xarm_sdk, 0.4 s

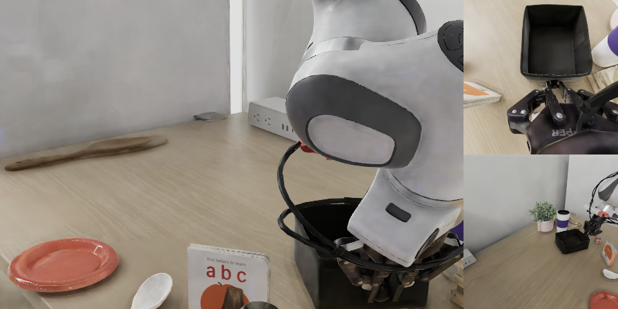R 651 -119 41, 27 42 -86, 84 -54 0, 23. Camera 103 -537 426, 59 74 -32, 78 -62 0
arm.set_servo_cartesian([651.2, -119.2, 41.3, 180.0, -30.2, 57.5])
arm.set_gripper_position(226)

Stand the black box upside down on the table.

arm.set_servo_cartesian([650.8, -118.8, 83.1, 180.0, -24.6, 57.7])
arm.set_gripper_position(4)
